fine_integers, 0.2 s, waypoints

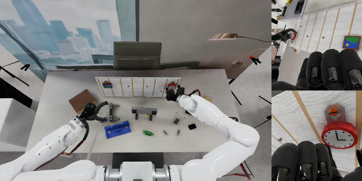R 565 -253 209, 98 -15 -15, -4 -82 57, 66, tips -42 -105 199, -29 -190 202, -19 -118 105, -9 -115 98, 5 -116 88. L 368 193 279, 3 -86 -52, 99 -5 15, 71, tips -51 106 205, -37 193 200, -13 122 113, 1 121 103, 13 122 90. Camera 22 -5 1233, 45 1 -89, -2 -100 -2
56476,-25271,20876,20168,4689,16507,6572,-4229,-10458,19928,-2928,-19034,20232,-1909,-11755,10454,-854,-11538,9834,473,-11624,8798,36791,19313,27860,16748,14577,-7911,7093,-5069,10636,20457,-3656,19269,20048,-1296,12179,11323,125,12102,10270,1325,12201,9043

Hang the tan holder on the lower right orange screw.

55276,-25247,20876,20086,4661,16561,6831,-4228,-10457,19928,-2927,-19033,20232,-1910,-11756,10453,-854,-11538,9834,473,-11624,8798,36776,19331,27928,16762,14629,-7875,7256,-5025,10626,20469,-3623,19239,20047,-1297,12179,11322,121,12105,10265,1323,12203,9040
